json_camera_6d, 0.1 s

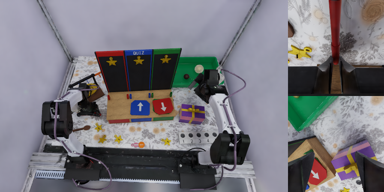R 303 -21 955, 15 -12 98, 77 63 -4, 85. L -293 116 1064, 5 54 84, -3 -84 54, 13. Camera 999, 1 -51 -86
{"right": {"position": [0.303, -0.021, 0.955], "rotation": [0.618, -0.764, -0.186, 0.772, 0.634, -0.037], "gripper": 0.085}, "left": {"position": [-0.293, 0.116, 1.064], "rotation": [-0.998, 0.053, 0.027, -0.030, -0.838, 0.544], "gripper": 0.013}}

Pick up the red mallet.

{"right": {"position": [0.303, -0.021, 0.955], "rotation": [0.618, -0.764, -0.187, 0.772, 0.634, -0.037], "gripper": 0.085}, "left": {"position": [-0.300, 0.099, 1.022], "rotation": [-0.994, -0.101, 0.028, 0.101, -0.849, 0.518], "gripper": 0.000}}
